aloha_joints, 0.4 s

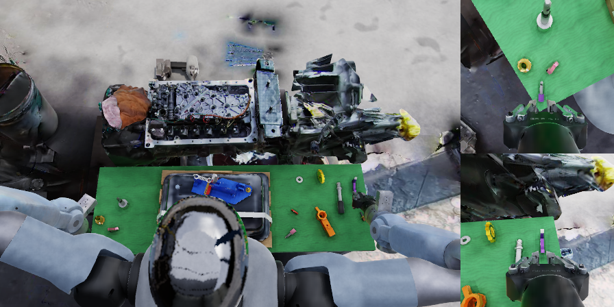R joints -80 -19 -12 112 103 15 9, 355 -487 507, 60 0 -80, 0 -100 0, 17. L joints 86 37 10 -132 -97 20 -10, 119 417 512, -11 5 -99, -43 -90 0, 24. Camera -28 -38 1726, 38 1 -92, 6 -100 1
[1.506, 0.648, 0.171, -2.298, -1.688, 0.344, -0.179, 0.23, -1.399, -0.336, -0.216, 1.949, 1.795, 0.260, 0.155, 0.17]

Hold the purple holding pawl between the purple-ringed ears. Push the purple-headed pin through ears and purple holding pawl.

[1.535, 0.619, 0.150, -2.281, -1.671, 0.352, -0.190, 0.23, -1.410, -0.304, -0.185, 1.928, 1.777, 0.233, 0.165, 0.17]
